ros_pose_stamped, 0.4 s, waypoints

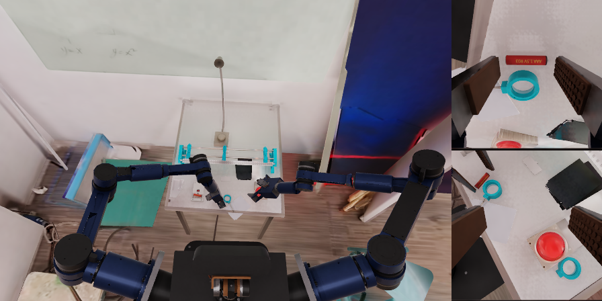R 402 -120 123, 31 48 -82, 84 -54 0, 75. L 382 35 21, 8 -19 -98, 92 39 0, 55. Camera -89 18 1334, 50 0 -87, 1 -100 1
right_pose: {position: {x: 0.4024, y: -0.1197, z: 0.1230}, orientation: {x: -0.838, y: -0.456, z: -0.264, w: 0.142}}
right_gripper: {position: 0.0748}
left_pose: {position: {x: 0.3819, y: 0.0352, z: 0.0214}, orientation: {x: 0.550, y: 0.829, z: -0.055, w: 0.087}}
left_gripper: {position: 0.0547}

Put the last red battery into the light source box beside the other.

right_gripper: {position: 0.0752}
left_pose: {position: {x: 0.3805, y: 0.0352, z: 0.0102}, orientation: {x: 0.552, y: 0.828, z: -0.054, w: 0.087}}
left_gripper: {position: 0.0556}
